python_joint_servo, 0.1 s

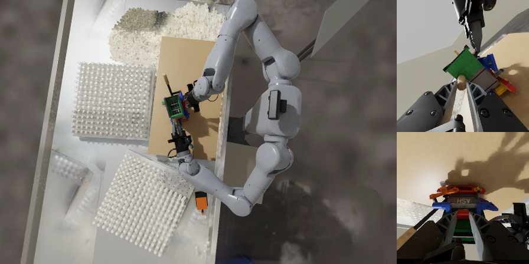R joints 22 -50 -11 -117 -21 -29 66, 422 -31 217, 46 18 -87, -37 93 -1, 22. L joints -123 30 137 -96 -24 -33 -26, 471 79 198, 39 -92 0, -65 -27 -71, 17. Camera 334 175 1167, 1 -7 -100, -99 -10 0
right.servo_j([0.379, -0.872, -0.196, -2.047, -0.369, -0.506, 1.146])
right.gripper.move(0.022)
left.servo_j([-2.139, 0.528, 2.389, -1.670, -0.413, -0.575, -0.457])
left.gripper.move(0.017)

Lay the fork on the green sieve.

right.servo_j([0.376, -0.881, -0.196, -2.030, -0.374, -0.511, 1.141])
right.gripper.move(0.000)
left.gripper.move(0.000)
